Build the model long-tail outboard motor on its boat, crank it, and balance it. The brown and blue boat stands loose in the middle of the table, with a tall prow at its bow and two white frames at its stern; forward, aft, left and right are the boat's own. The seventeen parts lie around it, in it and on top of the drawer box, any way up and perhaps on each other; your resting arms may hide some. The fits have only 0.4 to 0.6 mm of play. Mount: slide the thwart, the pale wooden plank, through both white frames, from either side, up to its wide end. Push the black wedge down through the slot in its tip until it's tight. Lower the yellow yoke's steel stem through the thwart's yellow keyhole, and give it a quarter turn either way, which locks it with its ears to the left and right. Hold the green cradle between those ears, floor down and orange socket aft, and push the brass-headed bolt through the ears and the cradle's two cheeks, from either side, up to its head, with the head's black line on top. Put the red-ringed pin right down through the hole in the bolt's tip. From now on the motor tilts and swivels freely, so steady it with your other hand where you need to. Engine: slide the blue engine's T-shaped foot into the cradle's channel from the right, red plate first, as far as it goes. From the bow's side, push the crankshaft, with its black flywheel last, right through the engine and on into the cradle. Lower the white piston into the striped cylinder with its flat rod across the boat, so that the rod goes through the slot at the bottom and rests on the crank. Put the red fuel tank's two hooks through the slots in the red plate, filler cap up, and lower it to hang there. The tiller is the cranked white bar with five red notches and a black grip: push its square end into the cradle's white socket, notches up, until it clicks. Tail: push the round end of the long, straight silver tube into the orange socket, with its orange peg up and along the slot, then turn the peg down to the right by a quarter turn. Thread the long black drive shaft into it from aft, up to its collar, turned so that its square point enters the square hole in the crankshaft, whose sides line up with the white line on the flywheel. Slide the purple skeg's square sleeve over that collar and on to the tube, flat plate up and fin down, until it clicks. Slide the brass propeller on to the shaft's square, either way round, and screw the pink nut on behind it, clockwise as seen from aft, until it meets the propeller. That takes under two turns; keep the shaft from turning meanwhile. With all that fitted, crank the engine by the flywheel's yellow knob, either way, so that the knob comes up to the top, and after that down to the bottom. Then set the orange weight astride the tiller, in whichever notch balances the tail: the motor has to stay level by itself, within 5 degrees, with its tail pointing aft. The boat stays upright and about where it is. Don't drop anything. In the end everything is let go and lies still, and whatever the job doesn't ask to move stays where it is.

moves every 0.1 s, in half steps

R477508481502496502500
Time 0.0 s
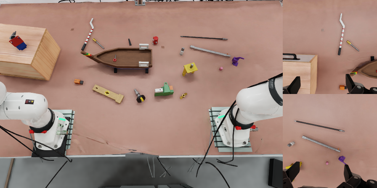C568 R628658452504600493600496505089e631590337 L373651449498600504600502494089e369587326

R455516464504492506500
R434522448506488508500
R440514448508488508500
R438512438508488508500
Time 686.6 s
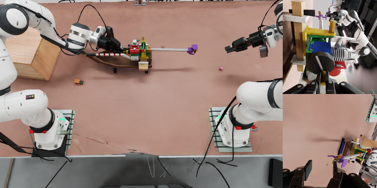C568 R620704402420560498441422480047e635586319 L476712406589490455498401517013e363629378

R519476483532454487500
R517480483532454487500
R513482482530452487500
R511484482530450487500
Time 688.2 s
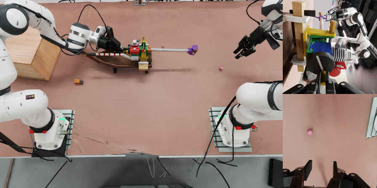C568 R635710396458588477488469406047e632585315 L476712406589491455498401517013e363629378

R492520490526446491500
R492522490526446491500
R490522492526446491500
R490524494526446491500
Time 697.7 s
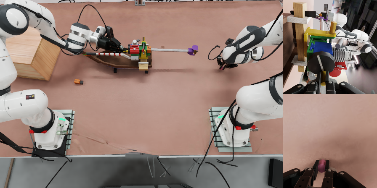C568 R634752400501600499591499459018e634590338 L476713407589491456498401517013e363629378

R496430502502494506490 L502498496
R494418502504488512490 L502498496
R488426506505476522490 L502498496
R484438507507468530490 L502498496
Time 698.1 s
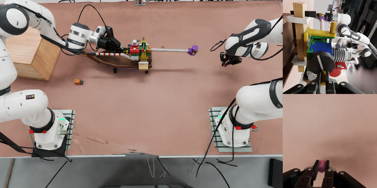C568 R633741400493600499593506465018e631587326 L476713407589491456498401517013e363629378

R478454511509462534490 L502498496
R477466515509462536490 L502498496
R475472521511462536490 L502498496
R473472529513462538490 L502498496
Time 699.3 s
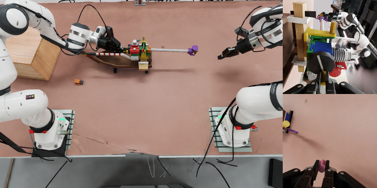C568 R618724402439579501576559528018e635586321 L476713407589491456498401517013e363629378

R481502539525472535490 L502498496
R485506539527474535490 L502498496
R487508540527476535490 L502498496
R489508538529478537490 L502498496
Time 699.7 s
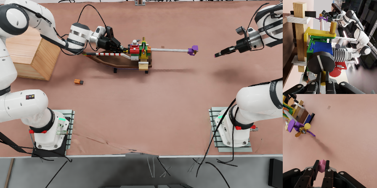C568 R612720404424565501558566548018e637587327 L476713407589491456498401517013e363629378

R489510538531480537490 L502498496
R491510538531482537490 L502498496
R491514536533484535490 L502498496
R491516536533486535490 L502498496
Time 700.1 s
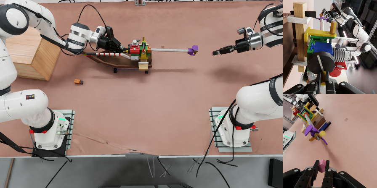C568 R606717405413549501538566565018e639589335 L476713407589491456498401517013e363629378

R493518534535488535490 L502498496
R493518532535488537490 L502498496
R493520532535490537490 L502498496
R493524532535492537490 L502498496
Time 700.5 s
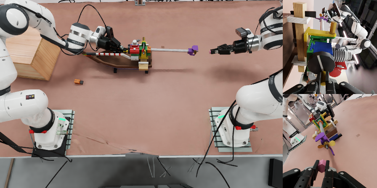C568 R602714406405531500519558580018e642593344 L476713407589491456498401517013e363629378

R493528530537496535490 L502498496
R493530528537496535490 L502498496
R493530526537498537490 L502498496
R493530526537500537490 L502498496
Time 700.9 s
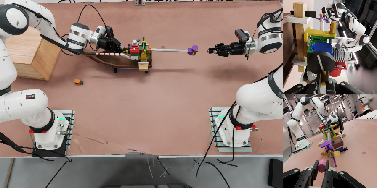C568 R599712406401515500507544589018e645598352 L476713407589491456498401517013e363629378

R489534526533502533490 L502498496
R485540525525504529490 L502498496
R483540523519506523490 L502498496
R485540521512506514490 L502498496
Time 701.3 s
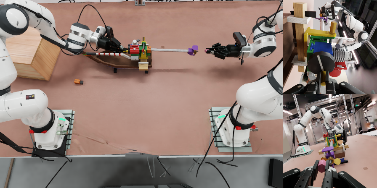C568 R595712407400498500499529596018e648605361 L476713407589491456498401517013e363629378

R487538522506506508490 L502498494
R491536522502506502490 L502498494
R491534520 L502498494
R491536520 L502498494
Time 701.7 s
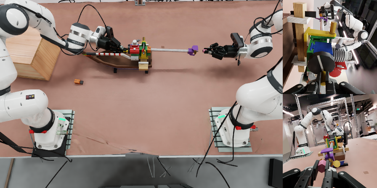C568 R592713407400495500498527596018e648607363 L476713407589491456498401517013e363629378

R493538518498506500490 L502498494
R497538516498506498490 L502498494
R501540516498506498490 L502498494
R503542516498506498490 L502498494
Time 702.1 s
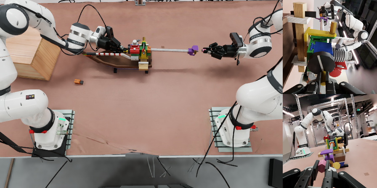C568 R591712408400494499498527596018e648607363 L476713407589491456498401517013e363629378

R503542516498506498490 L502498494
R503542516498506498490 L502498494
R504540514498506498490 L502498494
R504530510 L502498494
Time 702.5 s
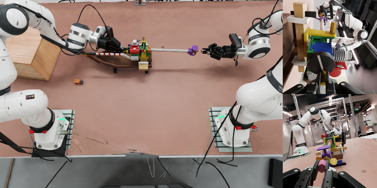C568 R591716409400495502500527596018e649608365 L476713407589491456499401517013e363629378

R504518506 L502498494
R504506504 L502498494
R504498502 L502498494
R502492500 L502498494
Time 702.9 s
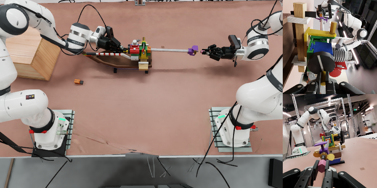C568 R592718410400495503501528596018e650611367 L476713407589491456499401517013e363629378

R500492498 L502498494
R500492496 L502498494
R498492496 L502498494
R500494496 L502498494
R500494496 L502498494
R500494496 L502498494
R500494496 L502498494
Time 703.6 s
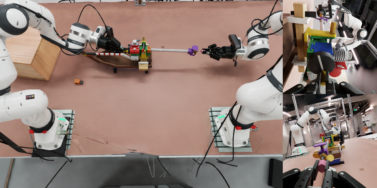C568 R592718410400495503501527596018e650610366 L476713407589491456499401517013e363629378

R498496494 L502498494
R498498494 L502498494
R498500494 L502498494
R500502496 L502498494
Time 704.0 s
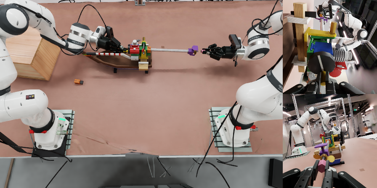C568 R592717410400495503501527596018e650610366 L476713407589491456499401517013e363629378

L502498494
L502498494
L502498494
L502498494
R494500500 L502498494
R488500500 L502498494
R484500499 L502498494
R482500499 L502498494
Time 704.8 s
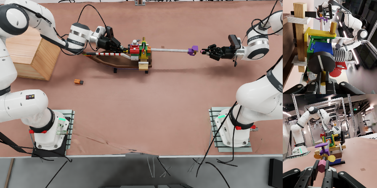C568 R591717409400495502501527596018e649610366 L476713407589491456499401517013e363629378

R482500501 L502498494
R482498503 L502498494
R486498506 L502498494
R486498506 L502498494
